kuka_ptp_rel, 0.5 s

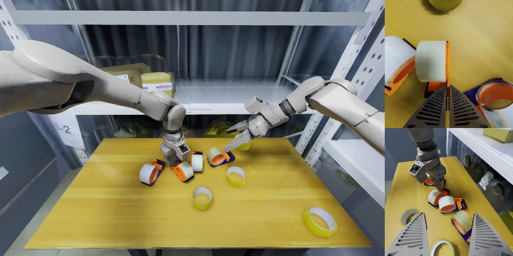R joints -8 -55 -33 -101 21 -44 71, 569 -122 221, 19 67 -72, 96 -26 1, 109. L joints -51 21 132 -79 -12 3 -55, 578 129 49, 11 8 -99, -64 77 -1, 4. Base. Camera 51 29 648, 82 0 -58, 1 -100 0

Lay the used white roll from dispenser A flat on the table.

R: GRIP(108.3)
L: PTP_REL {A1 -4.85, A2 11.30, A3 2.74, A4 -8.72, A5 6.20, A6 -7.54, A7 9.95}
L: GRIP(0.0)
